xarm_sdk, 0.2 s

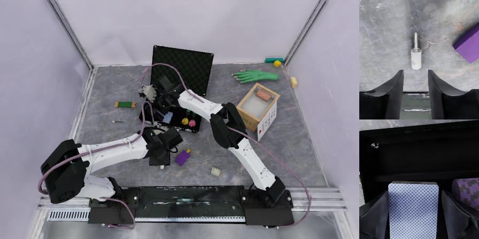R 399 155 28, 15 64 -75, 95 -30 -7, 70. L 140 118 48, 25 2 -97, 1 -100 -2, 32. Camera -112 15 859, 49 3 -87, 1 -100 -3
right.set_servo_cartesian([399.1, 155.2, 28.1, -174.7, -40.8, 68.8])
right.set_gripper_position(649)
left.set_servo_cartesian([139.8, 117.6, 48.5, -179.0, -14.5, 0.2])
left.set_gripper_position(294)

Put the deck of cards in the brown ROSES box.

right.set_servo_cartesian([398.1, 155.0, 31.0, -174.3, -40.6, 68.4])
right.set_gripper_position(653)
left.set_gripper_position(295)
